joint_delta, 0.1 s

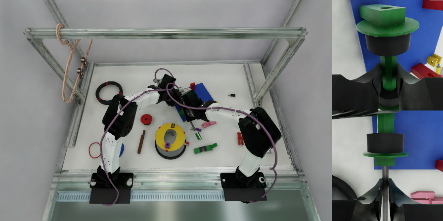R joints 38 100 61 -17 10 12, 328 -73 64, 53 21 -82, 38 -92 1, 11. L joints -33 124 90 -19 3 -63, 429 -30 54, 46 -38 -80, 32 -77 55, 22. Camera -167 16 969, 51 3 -86, -1 -100 -4

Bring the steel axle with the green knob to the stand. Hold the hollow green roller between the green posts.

R498501500504496501525 L500500500501500500487
